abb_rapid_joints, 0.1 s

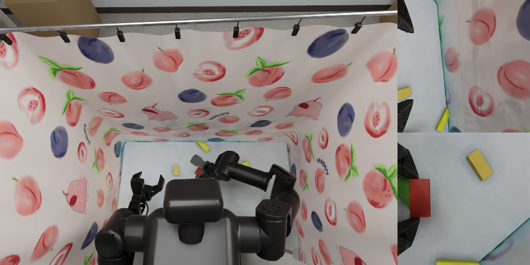R joints -35 -30 78 -97 -52 53 -16, 305 -19 43, 19 32 -93, 84 -54 -1, 60. L joints 58 8 5 -143 5 26 -5, 269 225 222, 80 -12 -59, -15 -99 1, 95. Camera 37 -31 1448, 34 2 -94, 0 -100 -2
T_ROB_R: MoveAbsJ [-34.7,-30.4,77.7,-97.3,-52.0,52.9,-15.7], vmax, fine, tool0;
T_ROB_R: g_MoveTo 60.3;
T_ROB_L: MoveAbsJ [57.8,7.7,5.0,-142.6,5.0,25.8,-5.2], vmax, fine, tool0;
T_ROB_L: g_MoveTo 94.6;

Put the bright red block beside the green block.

T_ROB_R: MoveAbsJ [-39.9,-27.5,84.3,-95.4,-45.8,52.3,-7.2], vmax, fine, tool0;
T_ROB_R: g_MoveTo 18.9;
